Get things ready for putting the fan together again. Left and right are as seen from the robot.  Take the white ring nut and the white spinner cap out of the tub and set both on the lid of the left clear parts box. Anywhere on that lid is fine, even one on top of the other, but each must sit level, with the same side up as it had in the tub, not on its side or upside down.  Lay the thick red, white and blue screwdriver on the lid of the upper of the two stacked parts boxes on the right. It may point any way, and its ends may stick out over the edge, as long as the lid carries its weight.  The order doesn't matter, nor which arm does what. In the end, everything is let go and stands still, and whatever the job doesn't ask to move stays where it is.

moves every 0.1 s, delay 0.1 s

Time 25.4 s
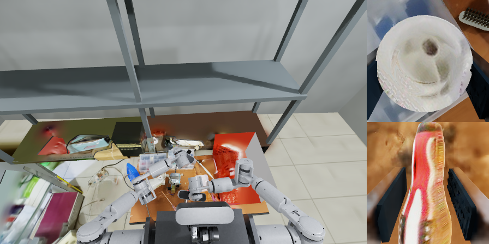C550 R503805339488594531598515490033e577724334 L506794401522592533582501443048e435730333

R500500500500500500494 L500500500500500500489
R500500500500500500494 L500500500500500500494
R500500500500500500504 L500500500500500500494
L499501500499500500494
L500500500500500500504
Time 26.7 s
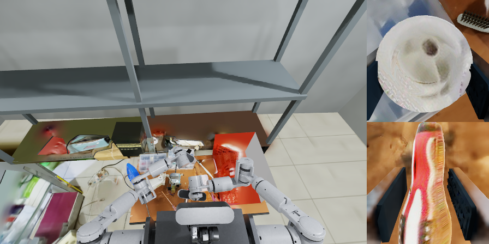C550 R503801339489594531598515490033e577722335 L506789401523592533582501443047e433730334

R502470506e501491504 L468489501499497500500
R502470509e501491504 L455500501500496500500
R503477521501493500500 L451504502500495500500
R504482532501486500500 L452505501500496501500
R506489544501483501500 L451504502500496501500
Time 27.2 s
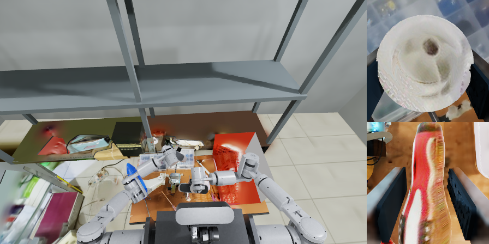C550 R504787343487594530599514497033e579716338 L489785401521591535585500448047e421733335

R506495552502480501500 L451503502500496500500e469516491
R507497554502480501500 L452504501500496500500e470515489
R507497554502480501500 L453505500499496500500
R506496554502480501500 L453504501499496500500
R506496553501480501500 L454503501500496500500
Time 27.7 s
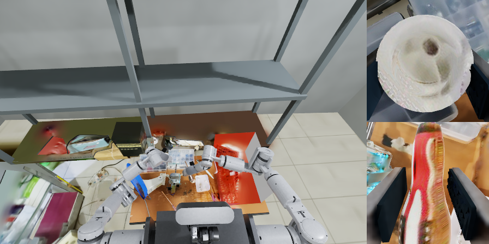C550 R507784373474593526591514540033e594710344 L460787402518592536589500455047e402740330

R506497552501481501500 L467503501
R505498552501481501500 L479502500500498500500
R497506542501488501500 L491501500
R488514531500495501500
R488514519
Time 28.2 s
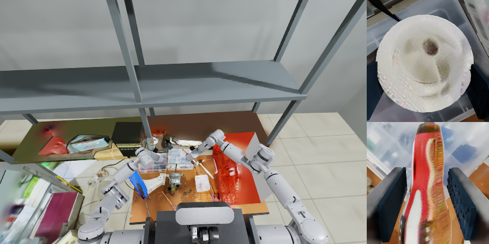C550 R508785401466592518573513567033e589707343 L447788402516592537591501458047e392741327

R490510509
R494504504
R497500500
hold
hold
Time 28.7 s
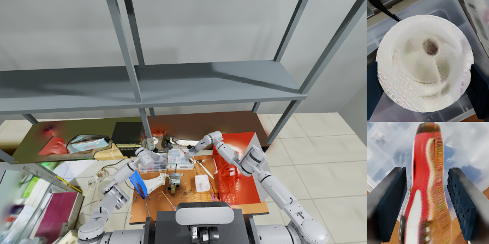C550 R504788404466592517573514567033e577705340 L448788402516592537591500458047e392742326

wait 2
R500505500 L500503500
R500509500 L500506500
R500509500 L500508500
R500510500 L500511500
R500506500 L500510500
L500508499
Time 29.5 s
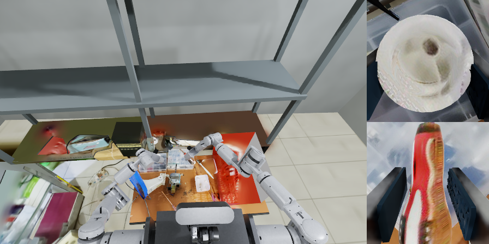C550 R504792405466592518573514567033e576706339 L448792402517591537591500459047e392743325

L500504499
hold
hold
hold
R500500500500500500524 L499500500500500500526
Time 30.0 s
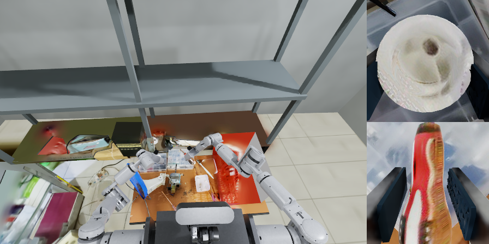C550 R504792405466592518573514567033e576706339 L448793401517591537591500459047e392744325

R500500500500500500524 L500500501500500500526
R500500500500500500515 L500500500500500500517
hold
hold
hold
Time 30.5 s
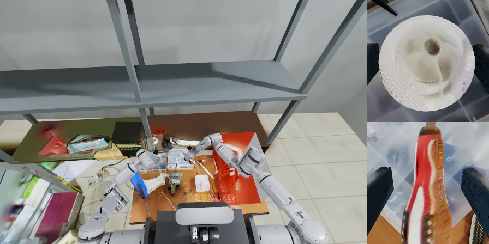C550 R504792405466592518573514567056e576706339 L448793401517592537591500459072e392743325

hold
R500493500 L500495500
R500485500 L500490500
R500471498 L500479501
R502459499 L500470500
R507458493 L498464497
R512459487 L497462494
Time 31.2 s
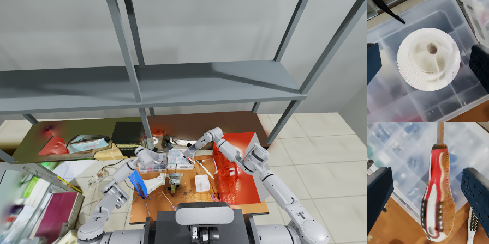C550 R504778403465592517573515567056e581702342 L447783401516592536591500459072e392740328

R511471489 L495466490
R509483493 L493470486
R505493496 L494479489
L496488494
L498495497
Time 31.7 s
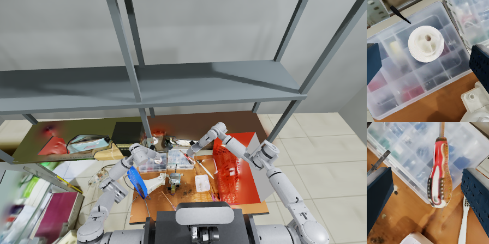C550 R508767399465592518573515567056e591699345 L445768396517591537591500458072e390734331

hold
hold
hold
hold
hold
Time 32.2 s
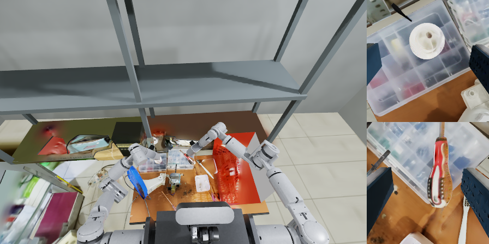C550 R508767399465592518573515567056e591699345 L445767395517592537591500458072e390734331

hold
hold
hold
hold
hold
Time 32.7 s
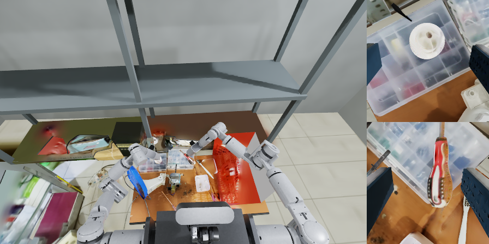C550 R508767399465592518573515567056e591699345 L445767395517592537591500458072e390734331

hold
hold
hold
